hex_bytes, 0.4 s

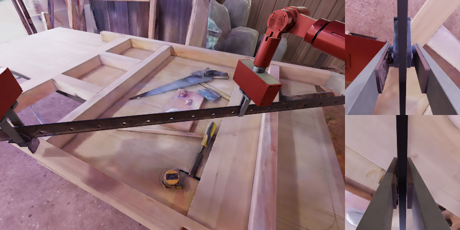R 254 407 453, -4 100 -1, 20 0 -98, 5. L -440 366 311, -6 100 -1, -21 0 98, 25. Base. Camera 532, 0 68 73, 100 0 0

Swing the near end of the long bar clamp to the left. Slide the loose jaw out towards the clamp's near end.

7E97FB7FB8097D27F9FFF7FF808803800800800FFF89F8DC7CD
